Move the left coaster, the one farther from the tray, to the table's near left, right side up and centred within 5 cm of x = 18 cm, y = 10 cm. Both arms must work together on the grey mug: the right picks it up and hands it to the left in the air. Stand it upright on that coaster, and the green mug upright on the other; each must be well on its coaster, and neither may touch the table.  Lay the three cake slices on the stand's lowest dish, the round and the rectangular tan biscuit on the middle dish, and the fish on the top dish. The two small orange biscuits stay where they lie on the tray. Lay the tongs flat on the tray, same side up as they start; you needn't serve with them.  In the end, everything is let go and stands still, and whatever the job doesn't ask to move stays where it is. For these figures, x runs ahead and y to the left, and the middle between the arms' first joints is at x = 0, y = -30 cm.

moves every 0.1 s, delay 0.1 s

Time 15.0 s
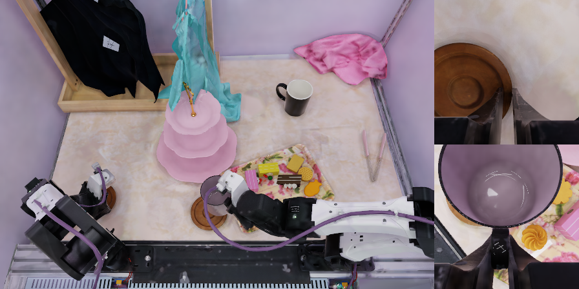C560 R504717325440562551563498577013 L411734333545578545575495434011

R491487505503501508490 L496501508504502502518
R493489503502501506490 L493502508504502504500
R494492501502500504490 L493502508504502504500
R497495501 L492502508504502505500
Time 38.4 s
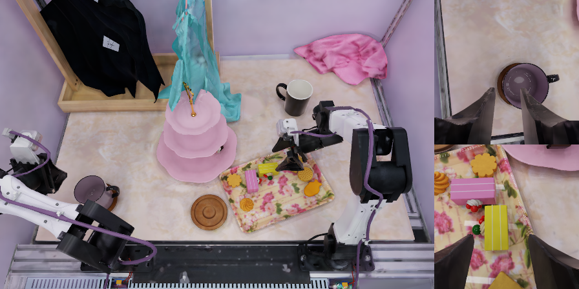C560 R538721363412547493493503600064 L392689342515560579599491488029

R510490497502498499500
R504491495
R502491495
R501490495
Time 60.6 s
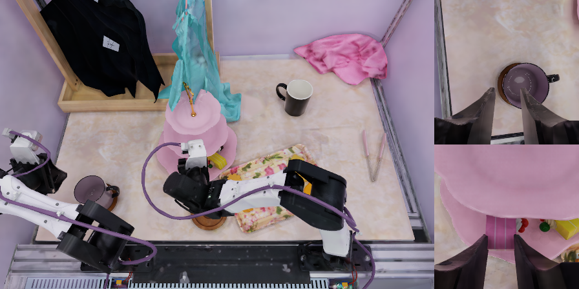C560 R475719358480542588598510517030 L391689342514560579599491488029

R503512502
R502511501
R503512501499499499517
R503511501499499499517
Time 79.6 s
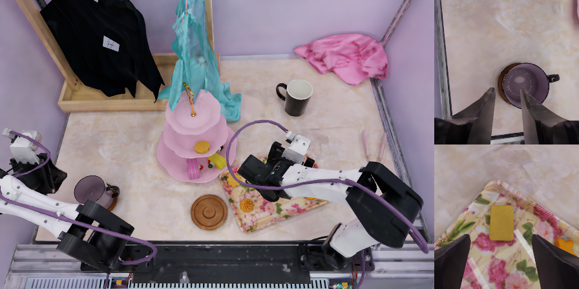C560 R552720361551540576583498445071 L391689342514560579599491488029

hold
R496508511504500505500
R492517522507499508500
R498527522505500506494
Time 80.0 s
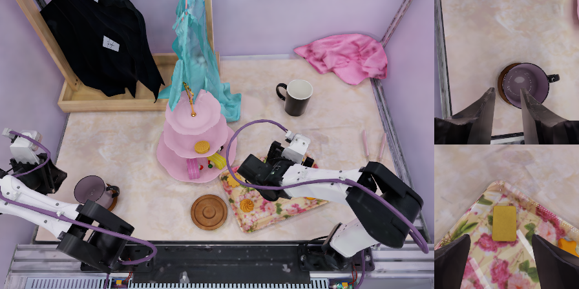C560 R552720362550540577584499445071 L391689342514560579599491488029

R505533517502500502494
R507529510499500500495
R507524505498499500500
R507521501497499500500
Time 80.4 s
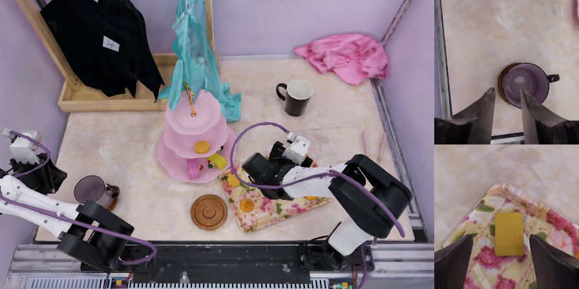C560 R554728367551538577583503444066 L391689342514560579599491488029

R508522498495499499500
R506519497495499500500
R503515497495499500500
R500511497496499502500
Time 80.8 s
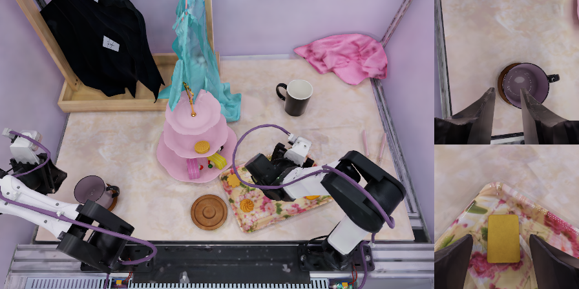C560 R556731368553537576582500443066 L391689342514560579599491488030

R500510497497499502500
R500510497497499502500
R500510497496499502500
R500509497496499501460
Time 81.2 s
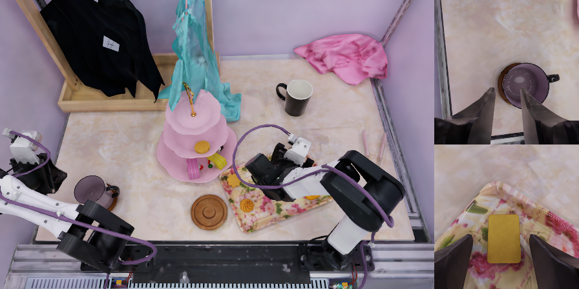C560 R556732368552538576582500443066 L391689342514560579599491488030

R501507497497499501460
R501504498498499500460
R501503498499499500468
R501503497499500500468
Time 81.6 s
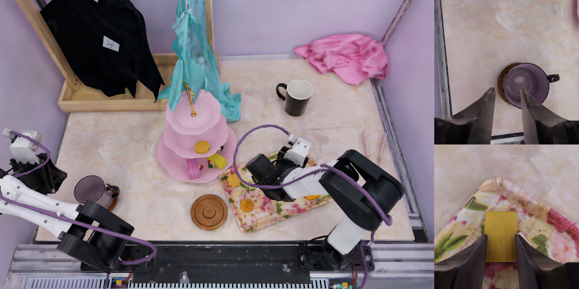C560 R556733368552539576583500444032 L391689342514560579599491488030

R501503497499500500468
R501503497
R501502497
R501503497
R501502497
R501502497
R501502498
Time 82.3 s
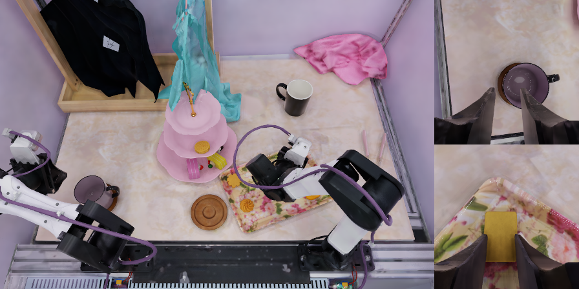C560 R556733368551539576583501444032 L391689342514560579599491488030

R501502498
R501502497
R506490492495500496490
R511477487491500493490
R497457494494492495490
R478438506500485499490
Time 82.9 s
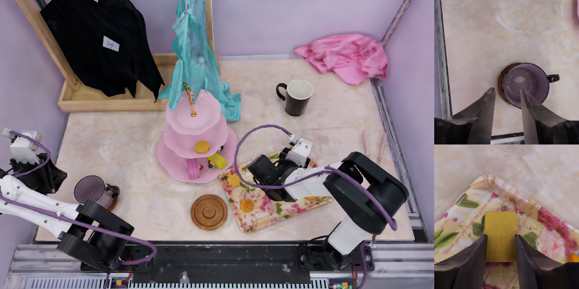C560 R558732365552542574583494444032 L391689342514560579599491488030

R448426524511470506490
R426423533518459510490
R423435529517451508490
R429446521515449505490
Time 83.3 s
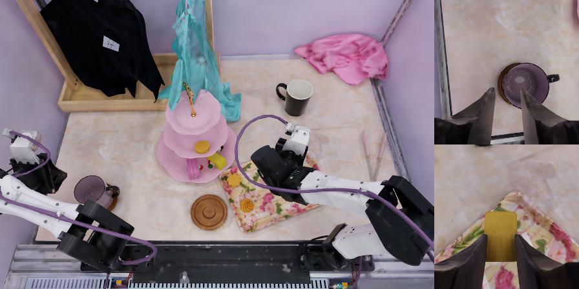C560 R548716368530541586594502466032 L391689342514560579599491488030

R438455514513448502490
R440455510513447503490
R445454510514448505490
R446454508514448506490
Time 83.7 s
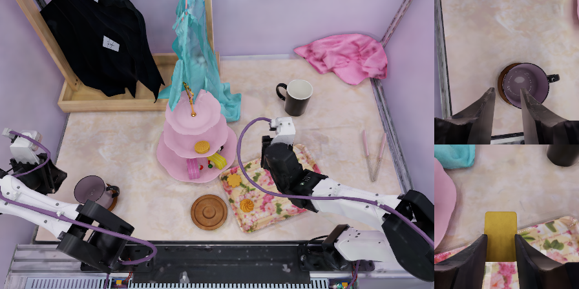C560 R533710371486539591599506513032 L391689342514560579599491488030

R447454507515448507490
R448453505516447508490
R449451507517448509490
R449446509518448511490
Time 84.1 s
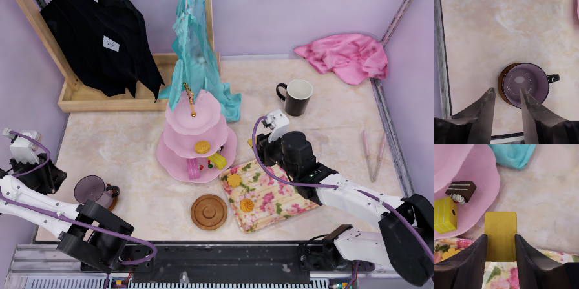C560 R524709372448539576584510553032 L391689342514560579599491488030

R450443511520448512490
R453444511520449512490
R457449510519449512490
R460454508518450511490
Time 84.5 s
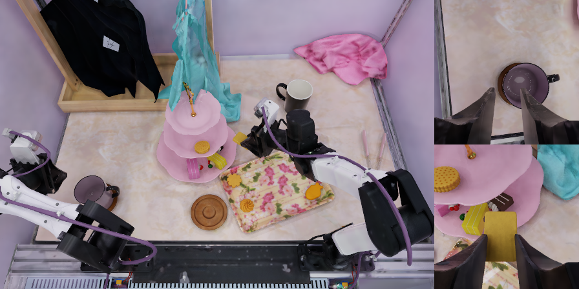C560 R513705375418532547554516583032 L391689342514560579599491488030

R466461507516454510490
R470469505514458509490
R474476511514471506490
R476480518514484505490
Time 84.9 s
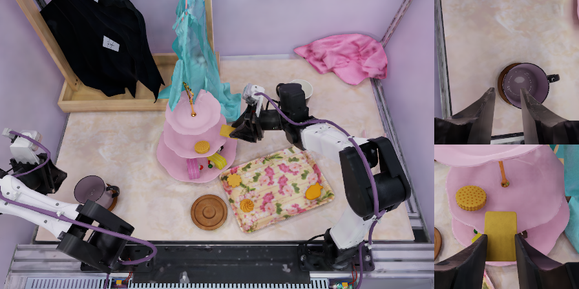C560 R504700379404523513517513598032 L391689342514560579599491488030

R483482515513492504490
R487480510512495504490
R491477508512496504490
R491475507512496504490
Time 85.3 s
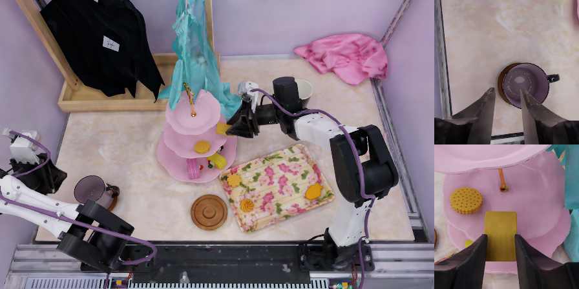C560 R502702382403523507510513599032 L391689342514560579599491488030

R491475507512496504490
R491475507512496504490
R492478506510497504490
R494486502507498503490
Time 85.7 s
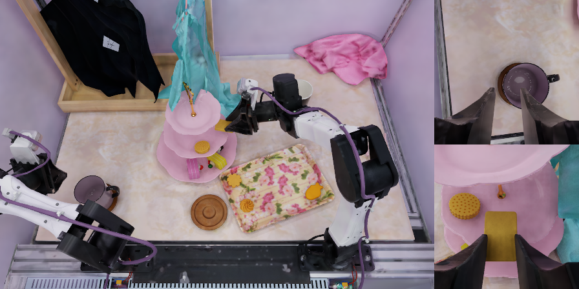C560 R501698383402521507508507599032 L391689342514560579599491488030

R497493501504499502490
R499496501
R500497501
hold
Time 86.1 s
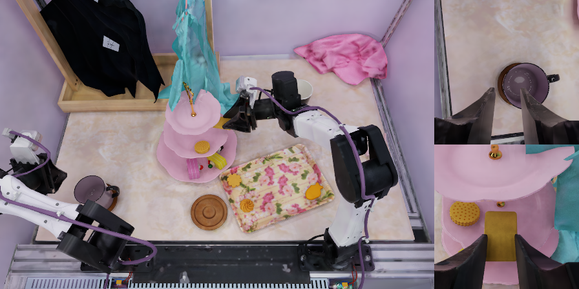C560 R499696384402519506506503600032 L391689342514560579599491488030

hold
hold
hold
R490502501501502500490
R480504503503503501490
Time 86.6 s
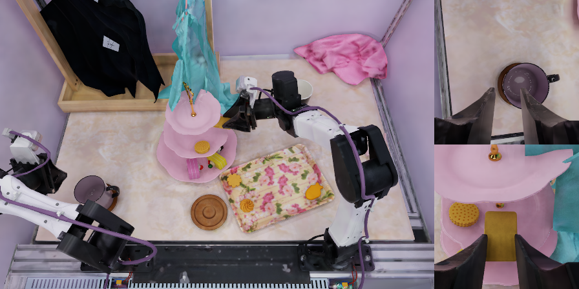C560 R499696384402518506506502600032 L391689342514560579599491488030

R474511502502502501490
R475520503
R485532503495503498490
R493537503493504496490
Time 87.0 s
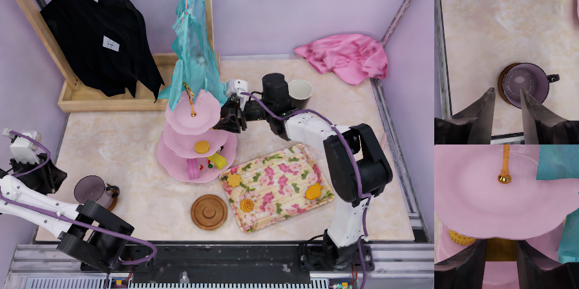C560 R491695382401515504503496600032 L391689342514560579599491488030

R498530502494504497490
R501524501494504497490
R502520500495503497490
R502518500495503497490
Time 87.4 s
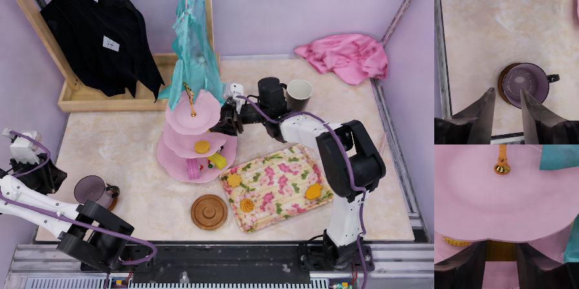C560 R490699383401516504504497600032 L391689342514560579599491488030

R502518500495503497517
R502518500495503497517
R502517500495503497516
R501513500496502498500
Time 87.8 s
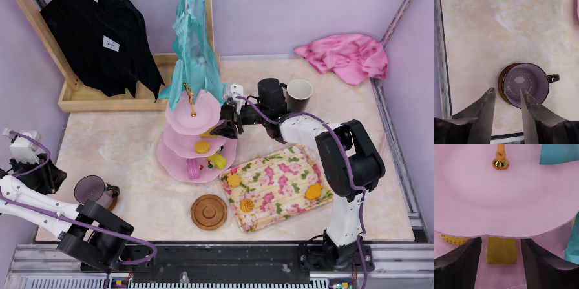C560 R490701383402517505505499600047 L391689342514560579599491488030

R500506500497501499500
hold
hold
R507493496498499499500
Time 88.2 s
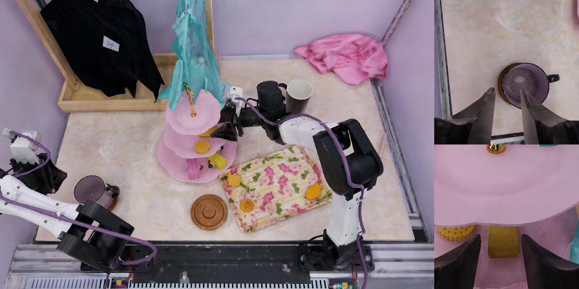C560 R490704383402519506507502600048 L391689342514560579599491488030

R515487493497498499500
R528480494497504499500
R537469494499508500500
R547467500502526501500
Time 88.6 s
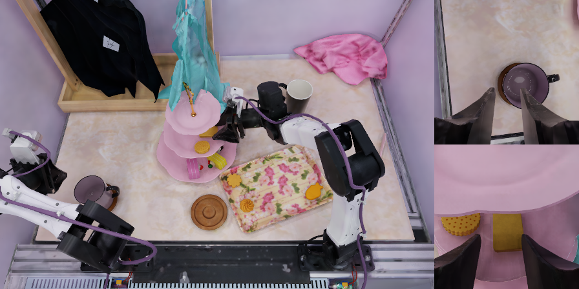C560 R492705382402521505507507600048 L391689342514560579599491488030

R550472507503541502500
R550491500499548500506
R551500499496550498506
R552505497495551497507
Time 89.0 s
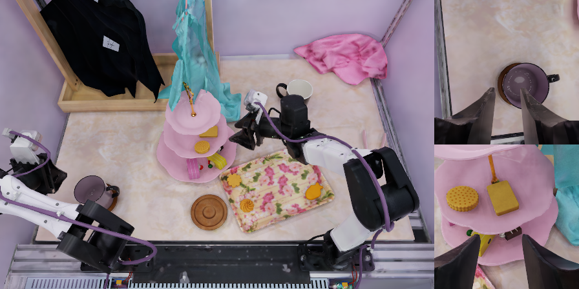C560 R508702377410525537540509591051 L391689342514560579599491488030

R553507493494551497500
R555510490494551496505
R559514488493552495500
R562516486493552494505
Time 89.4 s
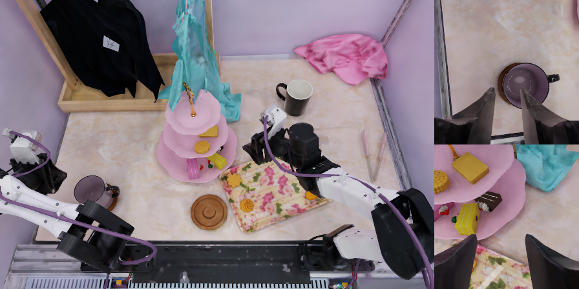C560 R520705371435531569575511565057 L391689342514560579599492488030

R564518483493553494500
R566517481493553494505
R567517479494553493500
R568516477495552493505
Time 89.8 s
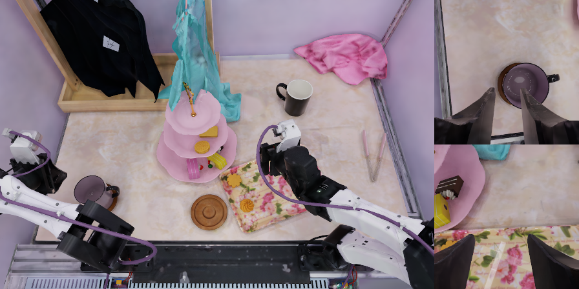C560 R533709364470538588595511528062 L391689342514560579599492488030

R568516474496551492500
R564513474496548493500
R559506474497545494500
R550499478499541496500
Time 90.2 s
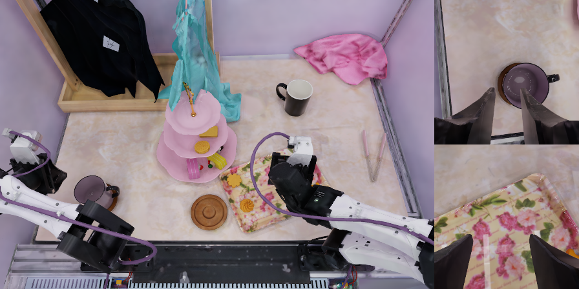C560 R547716355510546588599505486066 L391689342514560579599492488030

R545496479499537497500
R543496479499536496506
R543495479499535496506
R541494479500535496506
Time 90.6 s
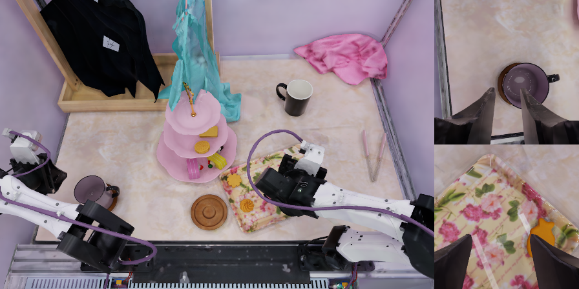C560 R555719350535551578591503458067 L391689342514560579599492488030

R541494479500534496500
R531493487501527496500
R519494495501519497500
R512493499501512498500
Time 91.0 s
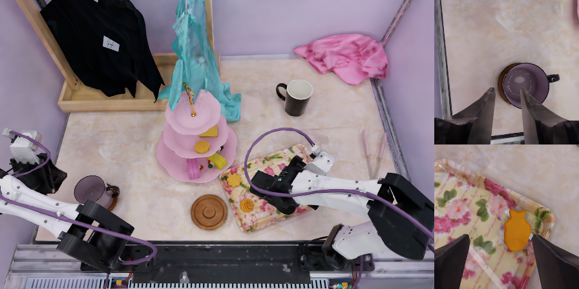C560 R563721345559552562572501431073 L391689342514560579599492488030

R509492499500507498500
R508491498499504498500
R508491498498502497500
R508491499498502496500
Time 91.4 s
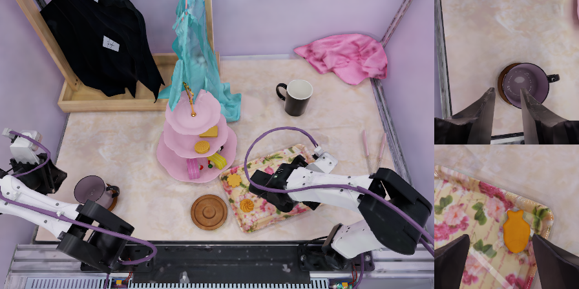C560 R563721345562552559568504426073 L391689342514560579599492488030

R508490499498502496500
R507491498498501496500
R506494498498500496500
R506496497499500497500
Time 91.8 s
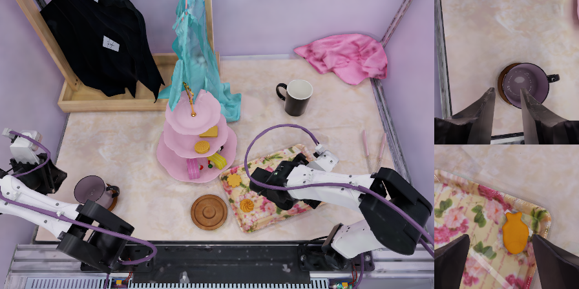C560 R564720345563552558566502425073 L391689342514560579599492488030

R504498499
R502498500
hold
hold
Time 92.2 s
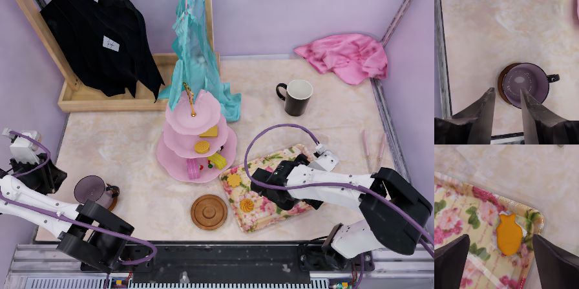C560 R566719345565551556566499425073 L391689342514560579599492488030

hold
hold
hold
hold
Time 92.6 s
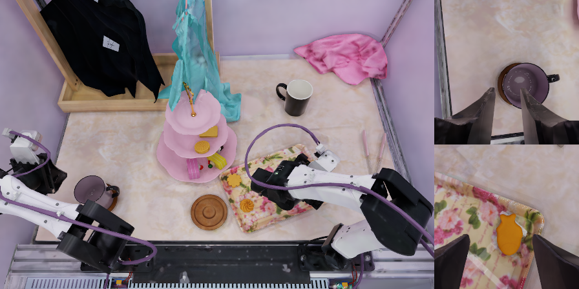C560 R566719345564551557566500425073 L391689342514560579599492488030

R500510502502498502487
R500520503503497503487
R504526502503497503485
R506527501501497501494
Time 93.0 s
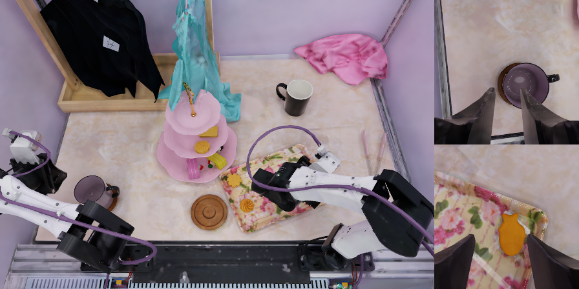C560 R566722345563552558566503425060 L391689342514560579599492488030

R505523503
R504519504500497499500
R503518505
R503517505500498498500
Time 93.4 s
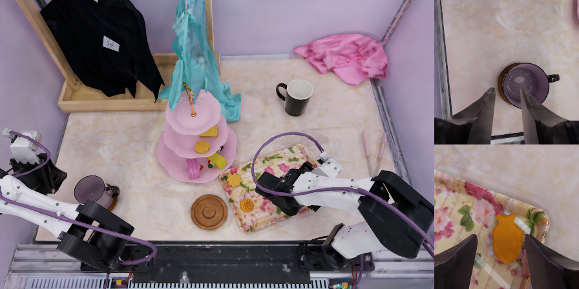C560 R568728345562552558567504426056 L391689342514560579599492488030

R506518503499498497500
R509518499497499495500
R508514498497498495500
R505511498497498497500
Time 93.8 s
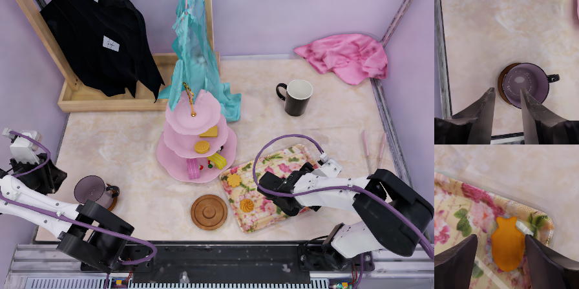C560 R569730346563551559567504426056 L391689342514560579599492488030

R504511496497499498500
R503511496497499499500
R503511495497500499500
R503510495497500499500
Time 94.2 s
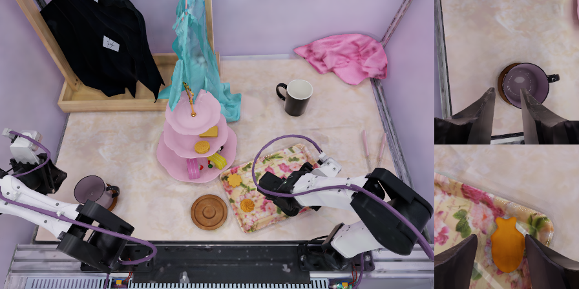C560 R570731346563550560568503426056 L391689342514560579599492488030

R503509495497500500500
R500505497
R499502499498500501460
R498501500499499501460
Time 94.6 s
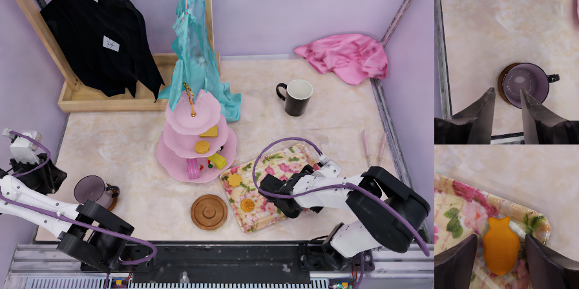C560 R571733345564550559568501426050 L391689342514560579599492488030

R499500500499499500460
R499500500499500500463
R499499500500500501463
R499499500500500501463
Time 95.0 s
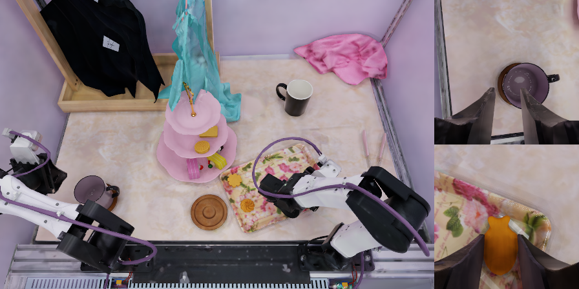C560 R570733345563550559568500427038 L391689342514560579599492488030

hold
hold
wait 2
R506484495497500496490
R512468489494500493490
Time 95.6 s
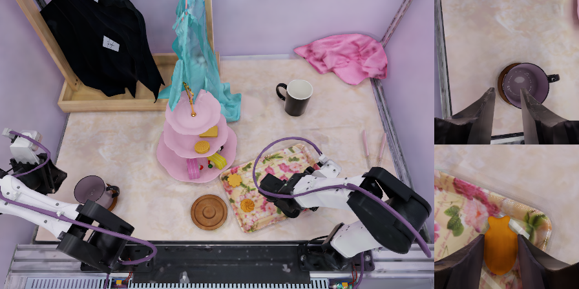C560 R570733345563551559568500427038 L391689342514560579599492488030

R504449493494495492490
R493436500496490493490
R463437513499476496490
R439443522502464498490
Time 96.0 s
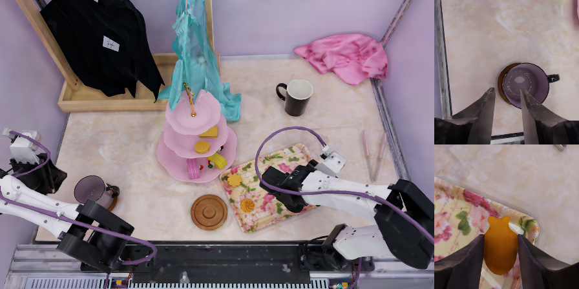C560 R570722345562552559569499428038 L391689342514560579599492488030

R426447524504457498490
R421448524505455498490
R419445521506454500490
R417443517507453501490
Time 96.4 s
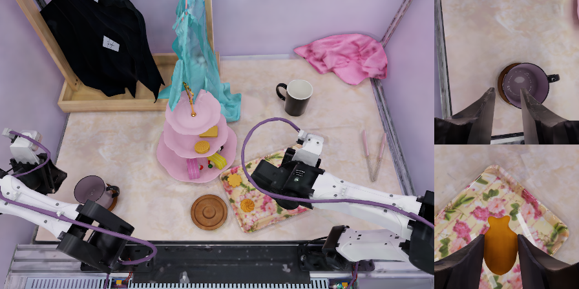C560 R550705350533551579592500462038 L391689342514560579599492488030

R418444512507452502490
R418443509507451503490
R419444507507450503490
R419444505507449505490
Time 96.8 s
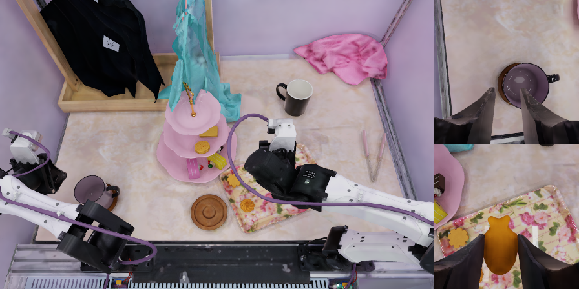C560 R530693353496550586600501505038 L391689342514560579599492488030

R419446505507448506490
R420447506507448506490
R422451510506449506490
R423452510506449507490
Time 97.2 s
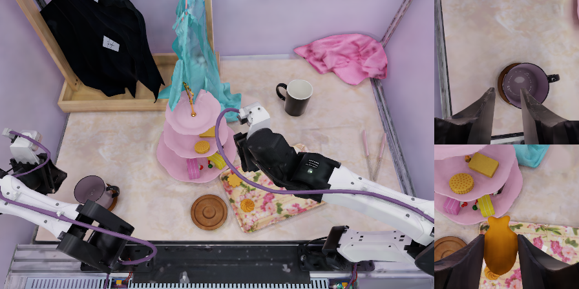C560 R512682355458550576588502548038 L391689342514560579599492488030

R428458516507457508490
R433462521507464509490
R447474525507480508490
R460483527506492507490
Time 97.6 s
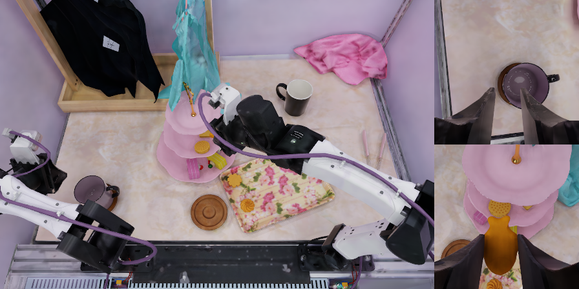C560 R497676360435550557568503574038 L391689342514560579599492488030

R473484520507498507490
R481479514507500508490
R485474511507500509490
R486473510507500509490
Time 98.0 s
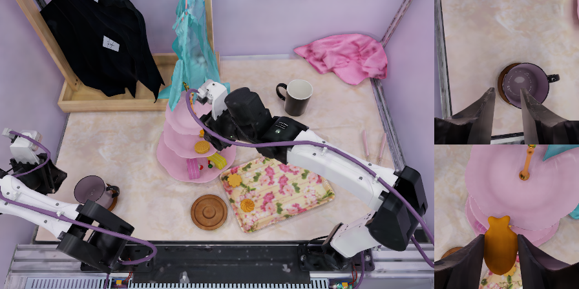C560 R490679364433552553563503578038 L391689342514560579599492488030

R486473509507500509490
R486474509507500509490
R487477509506500508490
R490484506505500506490
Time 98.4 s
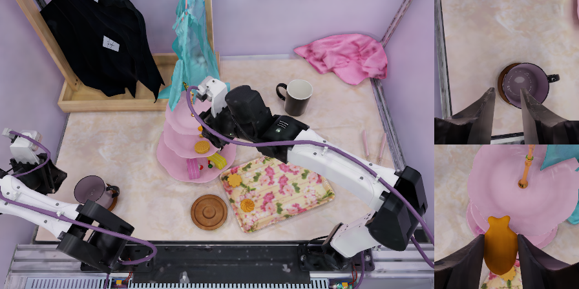C560 R489675366431548554563503578038 L391689342514560579599492488030

R493492503503499503490
R497497501
R499501500
hold
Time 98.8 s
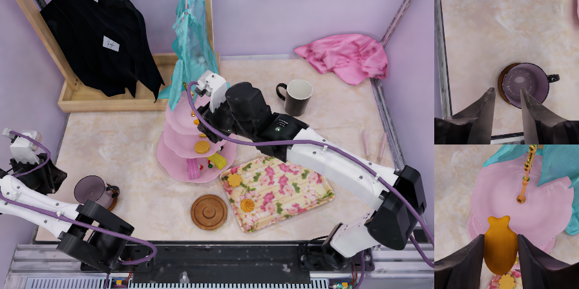C560 R487672367429543556563502578038 L391689342514560579599492488030

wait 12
R494501506
R487502512500500501490
R481503517
R478503519
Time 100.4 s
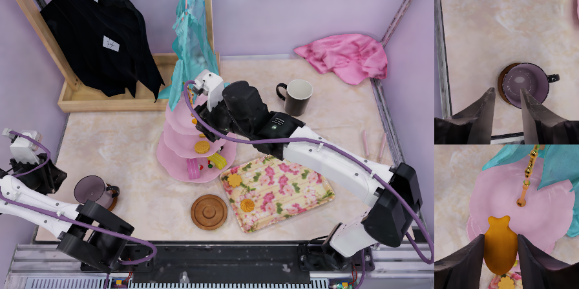C560 R485673369429544556563502578038 L391689342514560579599492488030

R480501517
R481497516503500504490
R488501510502500504490
R492504507502500503490
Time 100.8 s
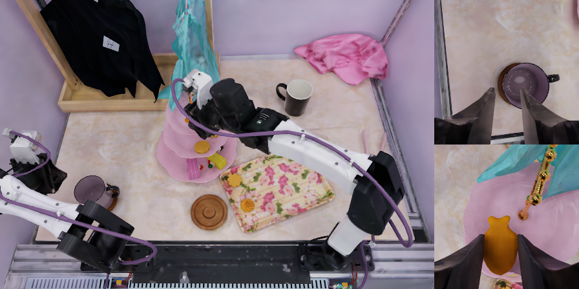C560 R480677373430546555562502578038 L391689342514560579599492488030

R495501504502500503490
R496501503
R498503502
R499505501
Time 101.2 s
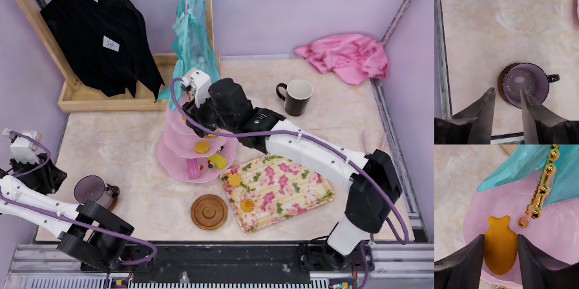C560 R478677375429543556562502578038 L391689342514560579599492488030

R499506500499500500517
R499506500499500500517
R500507500499500500516
R500506500
